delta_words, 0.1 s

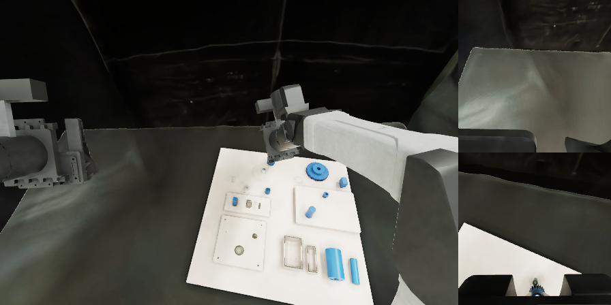R 114 499 373, -14 83 54, 97 1 24, 12. L -297 331 227, -6 69 72, 100 2 6, 74. Camera 546, -2 78 63, 100 2 0

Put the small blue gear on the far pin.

R left 4 up 11 away 9 tipaway 2 close 12 L right 0 tipaway 0
